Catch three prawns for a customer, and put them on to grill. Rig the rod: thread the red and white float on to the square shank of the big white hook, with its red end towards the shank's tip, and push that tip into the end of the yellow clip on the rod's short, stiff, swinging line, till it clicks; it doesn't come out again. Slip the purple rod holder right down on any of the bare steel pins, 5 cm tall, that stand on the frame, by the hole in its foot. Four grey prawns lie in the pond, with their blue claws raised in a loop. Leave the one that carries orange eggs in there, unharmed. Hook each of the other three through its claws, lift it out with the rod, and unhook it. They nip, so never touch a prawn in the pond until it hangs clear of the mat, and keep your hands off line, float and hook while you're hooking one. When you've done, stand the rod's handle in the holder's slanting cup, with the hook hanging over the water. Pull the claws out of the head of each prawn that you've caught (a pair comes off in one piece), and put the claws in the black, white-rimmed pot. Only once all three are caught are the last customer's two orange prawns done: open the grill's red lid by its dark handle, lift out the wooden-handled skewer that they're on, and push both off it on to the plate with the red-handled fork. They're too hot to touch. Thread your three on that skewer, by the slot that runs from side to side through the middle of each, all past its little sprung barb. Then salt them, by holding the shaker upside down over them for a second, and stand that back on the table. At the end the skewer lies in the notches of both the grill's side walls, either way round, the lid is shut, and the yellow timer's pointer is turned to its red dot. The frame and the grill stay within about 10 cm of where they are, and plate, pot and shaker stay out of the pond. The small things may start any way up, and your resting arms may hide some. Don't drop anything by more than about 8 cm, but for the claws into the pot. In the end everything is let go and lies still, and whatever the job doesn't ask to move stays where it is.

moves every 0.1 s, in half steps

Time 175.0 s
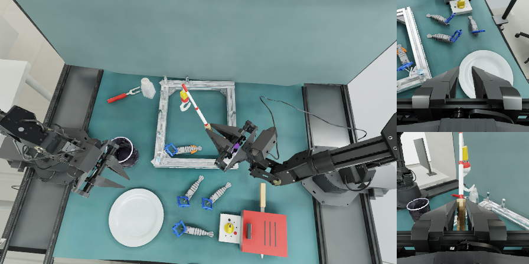C568 R507643312422495562561508579014 L449660274571560462458492409019

R497490552520504510490 L546510538499478498500
R497488558521504511490 L555508539500480497500
R499486571524506512490 L568506549499474496500
R500488556517504509490 L554500537498480494500
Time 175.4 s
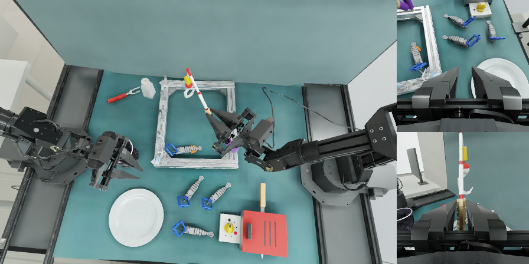C568 R508642324425484565565503576014 L457663280575560471470492405019

R504500522513502507490 L555502536498482494500
R505510494509498506490 L564502541500480493500
R512520483506496505490 L572504551500476493500
R508516484505496504490 L551498537500482493500
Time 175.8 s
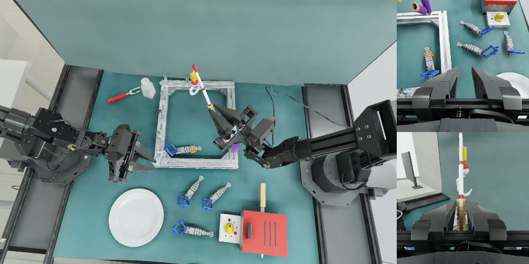C568 R510645327428480566567502574014 L467665286579558480481493402019

R501506482504494502490 L552498538501484492500
R495498484504494502490 L562498541503482490500
R495498484503494500490 L570502552503478490500
R496496485501494502490 L549498538501484492500
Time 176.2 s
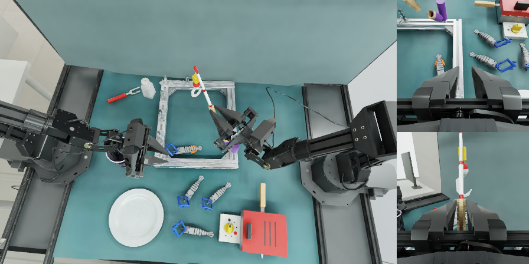C568 R510646327428479566567501574014 L477667293583555489490495401019

R495496484503494500490 L550500540501484492500
R496498485503494500490 L558500543503482490500
R493496485501494502490 L566500550503480488500
R493496485501494502490 L549496538503486490500
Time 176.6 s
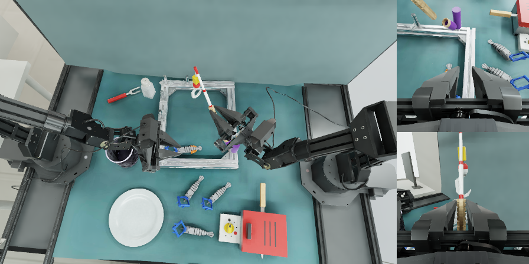C568 R510646327428479566567501574014 L486669299585552498499497400019

R493496485501494502490 L543494533504488489500
R495496484503494500490 L539492528503488490500
R493496485501494502490 L537492529503490490500
R495494486501494502490 L531494527504490492500
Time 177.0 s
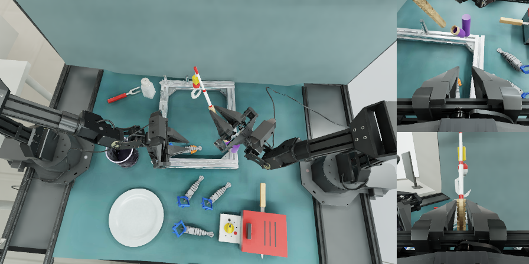C568 R510646327428479566567501574014 L492670303587549504505499400019

R495494486501494502490 L527490525504492492500
R493494485501494502490 L523490520502494493500
R495494486504494502490 L519488518501494494500
R495492484502494503490 L518488517501494494500
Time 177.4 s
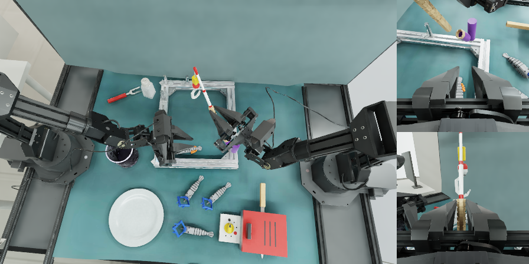C568 R510646327427479566567501574014 L496671305588548507508500400019

R496492485502494503490 L519488515502494493500
R495496486501494502490 L518488517502494493500
R495498486503494500490 L511488514501496494500
R497496487503494500490 L509486511
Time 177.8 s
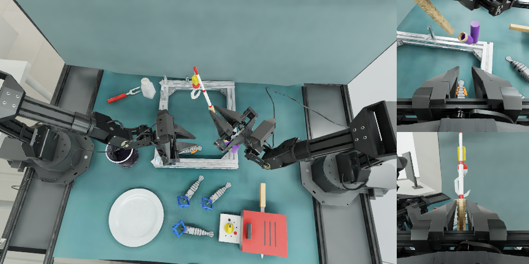C568 R510646327427479566567501574014 L498671307588546509510500400019

R495496486503494500490 L506486508
R495496486 L505486506
R495494486 L503486508
R496494488 L504486505
R495494486502496503490 L504486505
R495494486 L504486505
R496494488 L504486505
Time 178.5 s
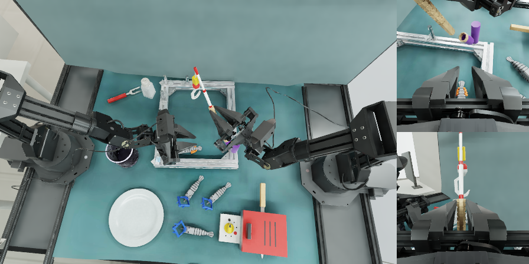C568 R510646327428479566567501574014 L498671307588546509510501400019

R495494486503494500490 L504486505
R493494485503494500490 L505484506
R495494486501494502490 L504486505
R495492486502494503490 L504488505
R495494486503494500490 L502488503
R493492485504494502490 L502488503
R495492486502494503490 L502488503
R496494488503494500490 L501490502
R495492486502494503490 L501490502
R496494488 L501490502
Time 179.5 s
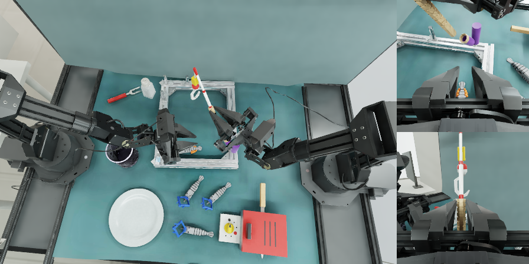C568 R510646327427479565567501575014 L498671307588546509510500401019

R496494488 L501490502
R496494488 L501490502
R496496488 L500492503
R496496488 L501490502
R495496486 L501492502
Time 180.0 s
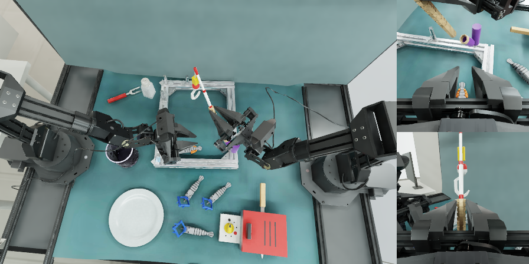C568 R510646327427479565567502575014 L498670307589545509511500401019

R496494488 L501494502
R496496488 L501494502
R496498488
R496498488
R496496488
R497496490
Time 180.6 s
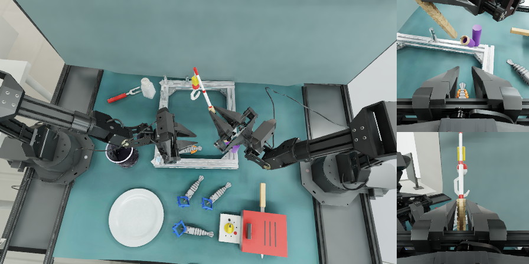C568 R510645326427478565566502575014 L498670308589545510511500401019

R496498491
R496498491
R496498491
R497496490
R498498491
R496498491
R496498491
R496498491
R497496490
R496498491
R500502487502498499490 L498496491508514507500
R505510484 L494492482515526513500
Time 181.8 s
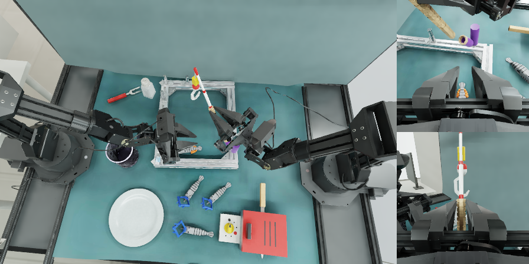C568 R510646326427479565566502575014 L498669307588547506506503400019

R508512481504500499490 L493486480521532517500
R509514478504502499490 L493484480523534517500
R505508484 L493486478527534519500
R502504486 L494486479529530518500
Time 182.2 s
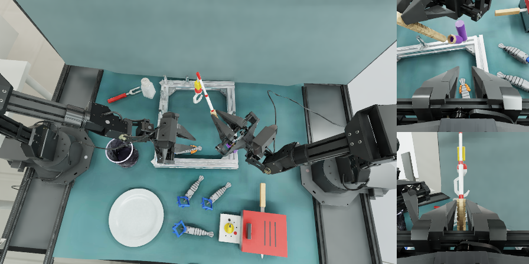C568 R512648324429478566568501573014 L496667304583556496484516403019

R500500493 L495488481529528518500
R498500491 L495486481531526517500
R498500491 L495486476533526517500
R498502491 L495486474538528516500
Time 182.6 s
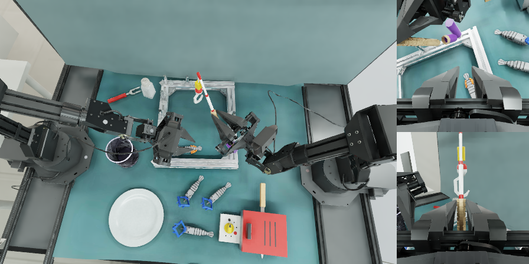C568 R512648324429478567568501573014 L495665302575566495467531411019

R498500491 L495486474539526515500
R498498491 L495486476538524516500
R498500491 L494486479538522514500
R498500491 L494486479538520514500
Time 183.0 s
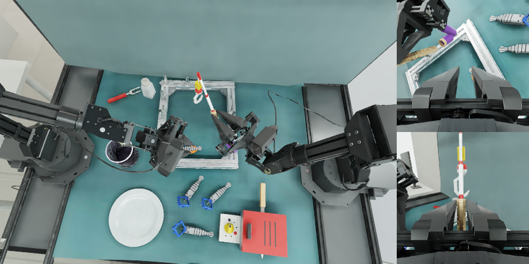C568 R512648324429478567568501573014 L494662300568574501451547426019

R498500491 L496486478539518511500
R498500491 L497486480539516511500
R498500491 L499486478540516510500
R498500491 L496492478541516511500
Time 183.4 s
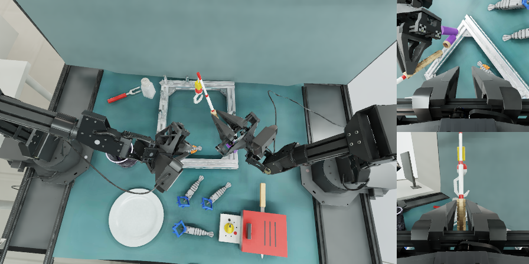C568 R512648324429478567568501573014 L493658298564576513441559445019

R497500490 L497494480543514510500
R498500491 L497496480544512509500
R498500491 L495498481545512506500
R497498492 L497498480545512506500
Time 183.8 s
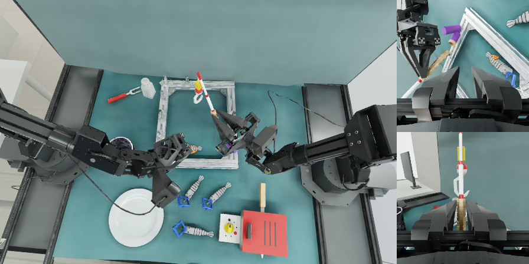C568 R512648324429478567568501573014 L492656296563573528435569468019

R497500490 L499502486528508504500
R497500490 L500500487527506502500
R498500491 L499500488531506501500
R498498491 L499502488528504501500
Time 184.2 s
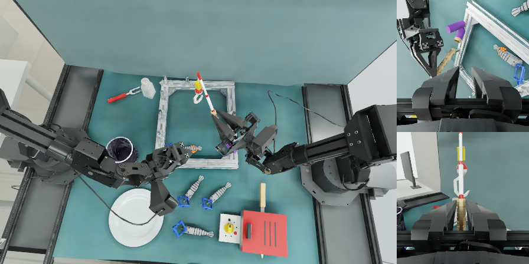C568 R512648324429478567568501573014 L492654295564567538433573484019

R498500491 L498500484531506501500
R498498491 L498500484536506500500
R497498492 L499498486528504501500
R498500491 L499504488516502501500
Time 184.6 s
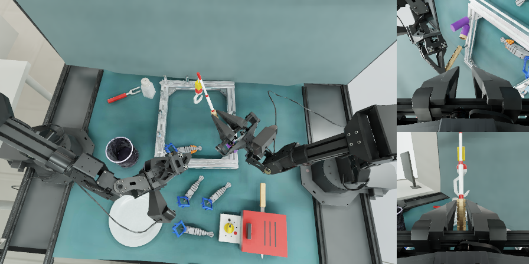C568 R512648324429478567568501573014 L492652293565560546433574498019

R498498491 L499504496507500500500
R497498492 L500508497
R498500491 L500508497
R498500491 L499510496
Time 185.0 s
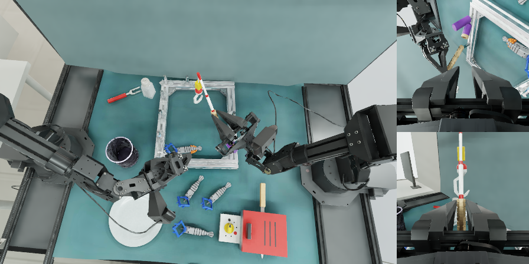C568 R512648324429478567568501573014 L492652293566559547434575500019

R498500491 L499512498
R497500490 L500510497
R498500491 L498510497
R498498494 L499510498
R497498492 L500510497
R497498492 L499510496
R498498494 L498510497
R498498494 L499508498
R498498494 L499508496
R498498494 L498510497
R498500494 L499510498
R498500494 L498510497
R498498494 L499508496
R498498494 L499510498
R499500496 L499508496
L499508496
R498498497 L499508498
R499506496496498495490 L499508496
R502514496494500492490 L499508498
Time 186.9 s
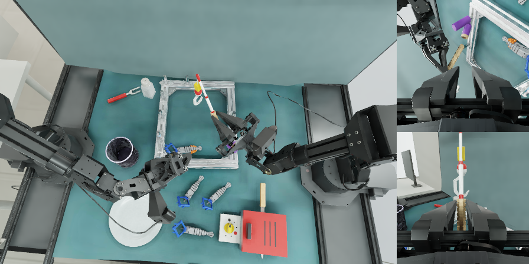C568 R512649324428480566568500574014 L492652293566559547433575500019

R503516498494500492490 L499508498
R502504496 L498510497
R503504498498500497490 L499508498
R502504496495500496490 L499508498
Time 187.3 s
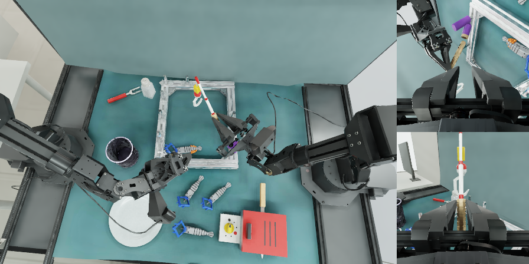C568 R513653324428485567568499573014 L492652293566559547433575500019

R503506498494500495490 L499508496
R503508498494500495490 L498510497
R501498494 L499508498
R499494496 L498510497
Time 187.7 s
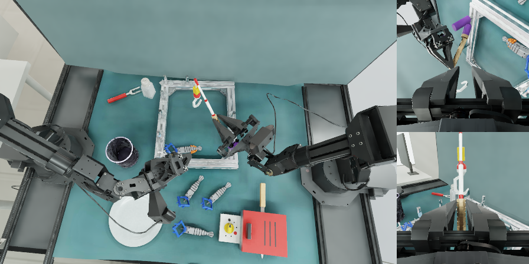C568 R513655324428490568569499573014 L492652293566559547433575500019

R499490496 L498510497
R500490497 L499510498
R499490496 L499510498
R500490497 L499510498
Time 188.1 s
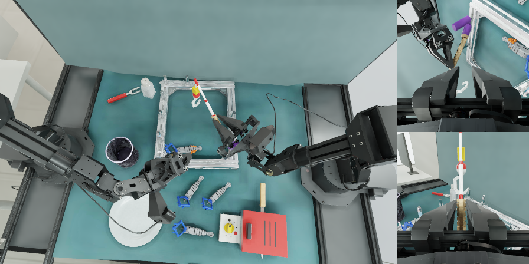C568 R513655324428490568569499573014 L492652293566559547433575500019

R500488497 L499508498
R500490497 L499510498
R500488497 L499510498
R500488497 L499508496
R500488497 L499508496
R499492498 L499510498
R498490497 L499510498
R499490496 L499508498
R499490496 L498510497
R499496496500500500490 L499508496
R502502496498500497490 L499510498
R501504494495498496490 L498508497
R502506493495498496490 L499510496
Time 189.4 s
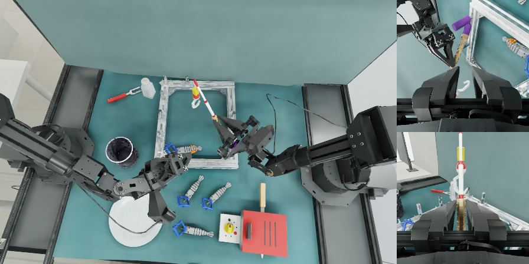C568 R514657324428494569569499572014 L492652293566559547433575500019

R502504493495500496490 L500508497
R502504493495498496490 L499510498
R501500494 L498508497
R499494496 L499508496
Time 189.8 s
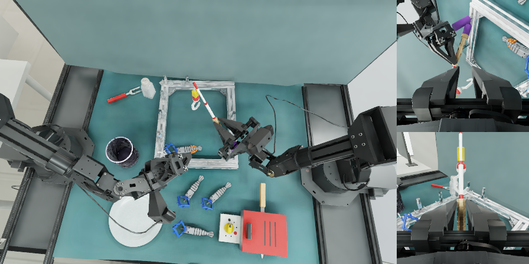C568 R514659323427498569569499573014 L492652293566559547433575500019

R499490498 L498510497
R499490498 L498510497
R500490497 L498510497
R499488498 L499508498
R499490498 L499510498
R499490498 L499508498
R499488498 L498510497
R499490498 L499510496
R499490498 L498510497
R499488498 L498510497
R500490497 L499508498
R501494494 L499508498
R505500494500496503490 L499510498
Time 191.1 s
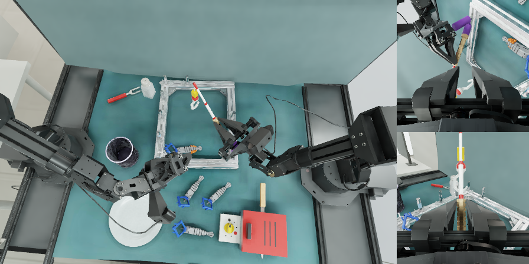C568 R514659323427498569569499573014 L492652293566559547434575500019

R506502488500494503490 L499510498
R506506488500494503490 L499508498
R506510488500494503490 L498510497
R506512485500492503490 L499508496
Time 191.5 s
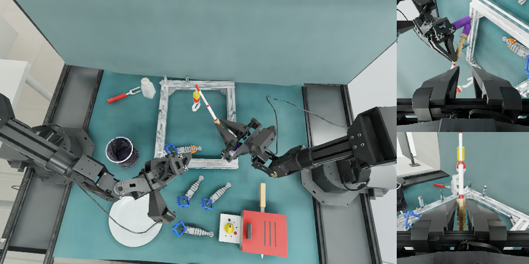C568 R516661322426497567567500574014 L492652293566559547434575500019

R502508486498494501490 L499508498
R500506490 L499508496
R498502494500498500514 L499508496
R498502491500496500507 L499508498
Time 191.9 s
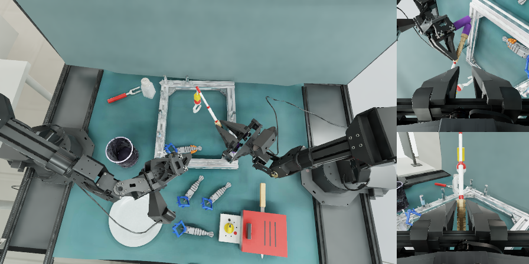C568 R516661321425497566566501575019 L492652293566559547434575500019

R497500492 L499510498
R501502494 L499510498
R500502497 L498510497
R499502496 L499508498
